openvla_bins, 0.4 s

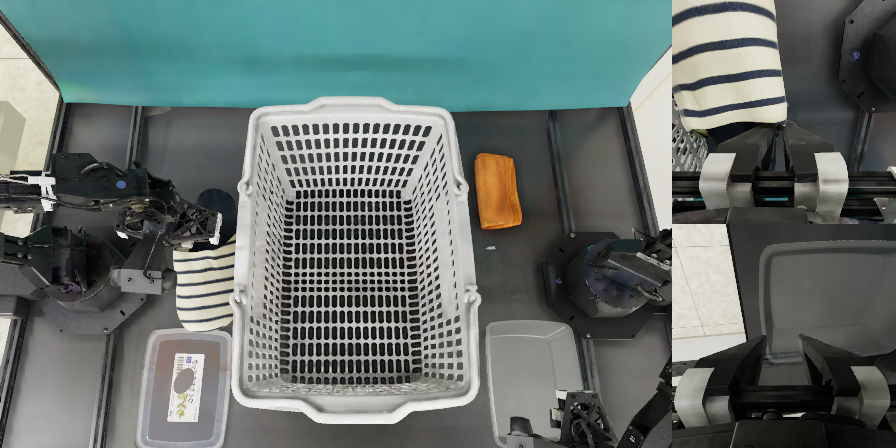R 333 320 767, 0 21 98, 1 -98 21, 29. L -257 27 861, -1 35 94, -100 -8 1, 1. Camera 953, 0 -35 -94

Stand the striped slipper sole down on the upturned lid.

128 120 118 128 128 128 121 128 128 128 128 128 128 0
